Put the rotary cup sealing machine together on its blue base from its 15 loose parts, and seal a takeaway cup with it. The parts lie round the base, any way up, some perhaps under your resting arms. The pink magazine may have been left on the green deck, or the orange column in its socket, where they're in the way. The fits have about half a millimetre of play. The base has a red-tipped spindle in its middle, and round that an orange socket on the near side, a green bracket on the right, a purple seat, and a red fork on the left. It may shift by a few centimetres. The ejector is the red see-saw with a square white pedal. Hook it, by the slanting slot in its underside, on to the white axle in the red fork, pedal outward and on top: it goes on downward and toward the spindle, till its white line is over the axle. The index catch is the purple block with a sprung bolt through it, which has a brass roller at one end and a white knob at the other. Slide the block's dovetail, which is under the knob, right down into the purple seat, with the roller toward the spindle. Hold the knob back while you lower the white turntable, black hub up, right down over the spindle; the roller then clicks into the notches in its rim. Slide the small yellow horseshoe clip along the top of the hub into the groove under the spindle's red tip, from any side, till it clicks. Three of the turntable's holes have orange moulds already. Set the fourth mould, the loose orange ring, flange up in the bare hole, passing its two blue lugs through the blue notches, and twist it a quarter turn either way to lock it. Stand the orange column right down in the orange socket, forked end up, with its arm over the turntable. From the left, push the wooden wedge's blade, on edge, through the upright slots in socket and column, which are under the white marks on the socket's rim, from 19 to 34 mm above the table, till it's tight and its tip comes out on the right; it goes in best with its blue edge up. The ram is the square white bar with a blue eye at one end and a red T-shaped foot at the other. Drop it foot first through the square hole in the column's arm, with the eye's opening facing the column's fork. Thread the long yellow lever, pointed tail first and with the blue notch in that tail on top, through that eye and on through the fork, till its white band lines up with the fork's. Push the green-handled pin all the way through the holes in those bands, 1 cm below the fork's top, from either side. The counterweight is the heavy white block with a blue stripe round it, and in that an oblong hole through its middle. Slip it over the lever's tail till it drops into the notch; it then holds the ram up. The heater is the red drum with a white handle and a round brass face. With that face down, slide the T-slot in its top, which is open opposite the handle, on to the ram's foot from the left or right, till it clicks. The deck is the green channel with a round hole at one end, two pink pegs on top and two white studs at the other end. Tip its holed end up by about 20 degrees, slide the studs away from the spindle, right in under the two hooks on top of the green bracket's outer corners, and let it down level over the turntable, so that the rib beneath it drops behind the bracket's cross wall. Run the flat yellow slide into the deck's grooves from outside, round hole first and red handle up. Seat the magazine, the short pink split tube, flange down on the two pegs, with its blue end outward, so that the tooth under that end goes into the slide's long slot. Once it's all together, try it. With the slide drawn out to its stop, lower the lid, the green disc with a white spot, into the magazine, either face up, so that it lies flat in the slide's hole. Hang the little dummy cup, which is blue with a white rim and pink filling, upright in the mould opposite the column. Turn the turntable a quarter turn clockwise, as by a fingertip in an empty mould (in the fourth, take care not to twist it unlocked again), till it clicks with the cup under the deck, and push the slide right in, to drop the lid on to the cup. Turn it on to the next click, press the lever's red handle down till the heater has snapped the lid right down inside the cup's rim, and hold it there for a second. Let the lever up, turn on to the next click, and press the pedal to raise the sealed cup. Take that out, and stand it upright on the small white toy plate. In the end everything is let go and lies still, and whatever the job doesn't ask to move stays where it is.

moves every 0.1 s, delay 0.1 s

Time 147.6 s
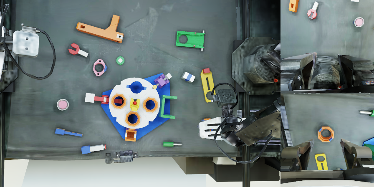C587 R571697229500600501400500495062 L429654280509600498501502600039

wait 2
R501508501
R500515501
R500518501
R500516500
R501514501
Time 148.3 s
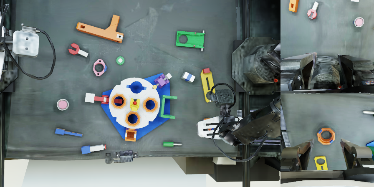C587 R571702229500600501400500495062 L429654280509600498501502600039

R501509501
R500507501
R500508500
R500509501
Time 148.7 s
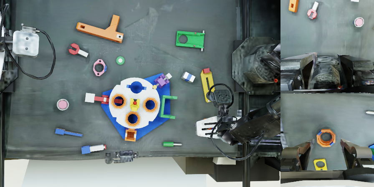C587 R571705229500600501400500495062 L429654280509600498501502600039

R501509501
R501508501
R501506501
R500503501
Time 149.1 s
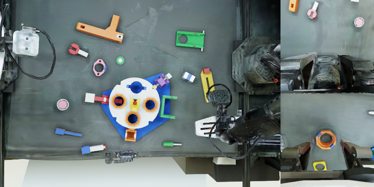C587 R571707229500600501400500495062 L429654280509600498501502600039

R501501501
hold
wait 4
R500500500500500500460
R500500500500500500460
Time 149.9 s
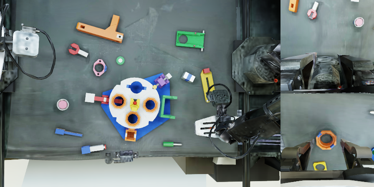C587 R571708229500600501400500495049 L429654280509600498501502600039

R500500500500500500460
R500500500500500500460
R500500500500500500460
R500500500500500500460
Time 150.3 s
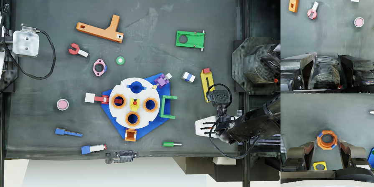C587 R571708229500600501400500495048 L429654280509600498501502600039

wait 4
R498485500
R496470499499499501490
R482458495497497503490
R469455492495494505490
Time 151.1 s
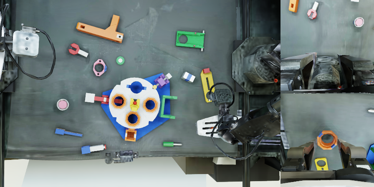C587 R571703229500600501400500494048 L429654280509600498501502600039

R458454493495493507490
R453453494494493509490
R450451497494492510490
R450450499495492511490
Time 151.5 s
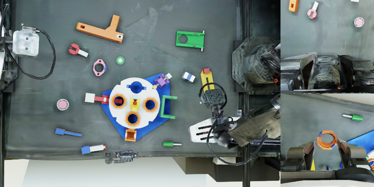C587 R559688227493600496401493485048 L429654280509600498501502600039

R451448503495492511490
R453447507496491512490
R455447512497492512490
R456449515499492511490
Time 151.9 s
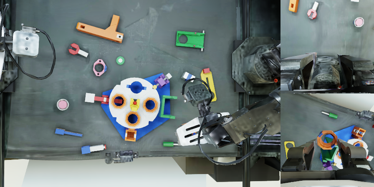C587 R544673229483598490405481474048 L429654280509600498501502600039

R457463519501491507490
R459478522503491503490
R467489519503494501490
R469497520504494499490
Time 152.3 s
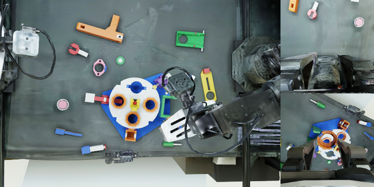C587 R530664237479597491410478462048 L429654280509600498501502600039

R469503521505493497490
R468507525506493496490
R469509528505493496490
R470511529504492496490
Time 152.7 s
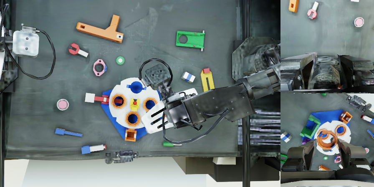C587 R521668244487599497413487452048 L429654280509600498501502600039

R470511530504492495490
R472512530503493495490
R476511527502494496490
R479509524502495497490
